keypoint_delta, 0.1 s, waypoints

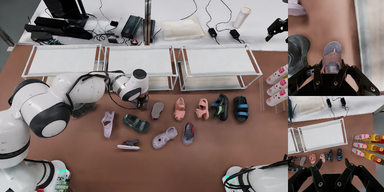R 615 530 558, 0 100 6, 99 0 -12, 86. L -23 984 444, -1 100 0, 17 1 99, 64. Camera 1012, 0 89 46, 100 0 0

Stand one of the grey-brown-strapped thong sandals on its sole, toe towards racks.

L492492486508500456491501545
